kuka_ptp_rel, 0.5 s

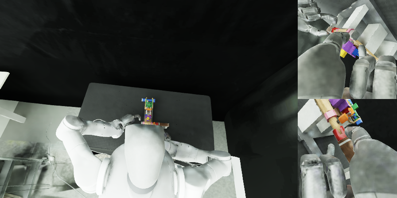R joints 54 -55 -15 111 37 -33 37, 351 -82 90, 70 71 -2, -9 11 99, 37, tips -45 -73 198, -41 -117 197, -21 -77 97, -3 -80 91, 17 -87 79. L joints 84 -44 -41 100 -65 -45 -1, 372 72 108, 0 -70 -71, 100 4 -4, 29, tips -44 82 195, -42 117 195, -20 80 100, 0 82 92, 19 85 84. Camera 52 -12 1242, 43 2 -90, 10 -99 2

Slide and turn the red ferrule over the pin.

R: PTP_REL {A1 -1.71, A2 2.35, A3 5.00, A4 -2.10, A5 -1.27, A6 -2.82, A7 -2.82}
R: GRIP(38.9)
L: PTP_REL {A1 -2.62, A2 3.78, A3 0.71, A4 -2.91, A5 0.17, A6 -1.75, A7 -1.33}
L: GRIP(31.0)
L: SET_index({index_x -0.3, index_y 0.9, index_z 0.3})
